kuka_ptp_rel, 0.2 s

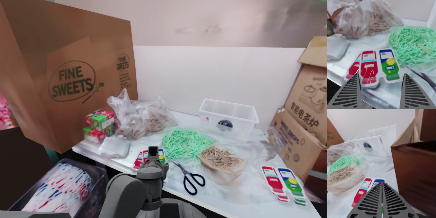R joints -132 -44 58 -95 48 -38 52, 135 -575 124, 80 30 -52, 15 -94 -30, 0. L joints 101 0 26 -137 -28 66 52, 229 73 45, 76 3 -65, 4 -100 -1, 115. Base. Camera -240 24 587, 90 2 -44, 2 -100 0

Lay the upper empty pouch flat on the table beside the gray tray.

R: PTP_REL {A1 -0.19, A2 -0.07, A3 -0.25, A4 -1.99, A5 0.03, A6 -0.65, A7 -1.30}
R: GRIP(41.2)
L: PTP_REL {A1 0.00, A2 1.50, A3 -2.15, A4 -1.13, A5 -1.07, A6 0.97, A7 -1.94}
L: GRIP(96.4)
